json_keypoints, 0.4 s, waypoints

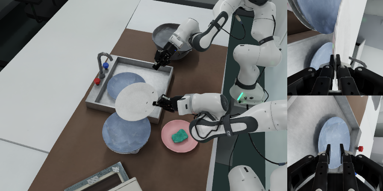R 544 -234 160, 44 68 -58, 49 36 79, 21. L 463 73 219, 86 -12 -49, 50 12 86, 6. Camera 301 799 1192, 19 -60 -77, -96 -29 0
{"right": {"points": [490.5, -315.4, 230.2, 533.7, -241.4, 143.6, 554.1, -226.5, 176.4]}, "left": {"points": [358.9, 86.9, 277.4, 469.1, 74.1, 229.9, 456.2, 70.9, 208.0]}}

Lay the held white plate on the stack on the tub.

{"right": {"points": [525.0, -308.1, 187.5, 577.2, -253.6, 91.9, 597.6, -234.4, 123.2]}, "left": {"points": [355.2, 131.6, 242.3, 468.6, 135.8, 202.0, 460.5, 133.6, 183.8]}}
